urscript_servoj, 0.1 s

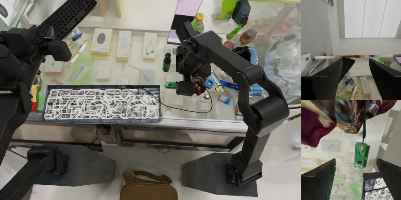R joints 27 115 85 -55 -12 117, 335 -101 39, -2 23 -97, -100 0 2, 69. L joints 3 53 38 8 5 1, 352 314 278, 99 -4 -13, -4 -100 0, 44. Camera -26 -10 785, 34 1 -94, 5 -100 1
servoj([0.4663, 2.0035, 1.4793, -0.9624, -0.2140, 2.0418]) # right
rq_move(51) # right
servoj([0.0549, 0.9335, 0.6571, 0.1429, 0.0919, 0.0104]) # left
rq_move(124) # left

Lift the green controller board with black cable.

servoj([0.4721, 2.0074, 1.4774, -0.9558, -0.2118, 2.0523]) # right
rq_move(49) # right
rq_move(125) # left
